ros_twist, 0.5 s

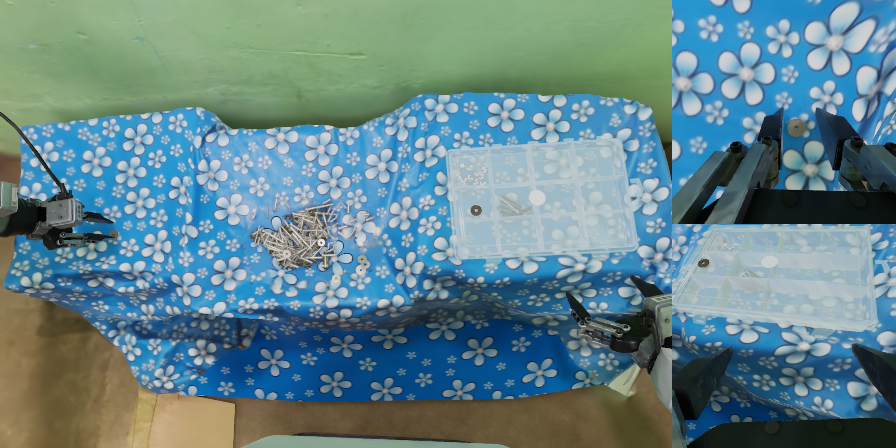R 294 -329 105, 78 22 -59, 26 -97 -3, 101. L 405 513 45, 16 -40 -90, -98 -17 -10, 28. Camera 140 2 873, 31 9 -95, 2 -100 -9

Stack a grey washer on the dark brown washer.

right_twist: {linear: {x: 0.000, y: 0.000, z: 0.000}, angular: {x: 0.00, y: 0.00, z: 0.00}}
right_gripper: {position: 0.101}
left_twist: {linear: {x: -0.002, y: 0.027, z: -0.014}, angular: {x: 0.01, y: 0.01, z: 0.00}}
left_gripper: {position: 0.028}
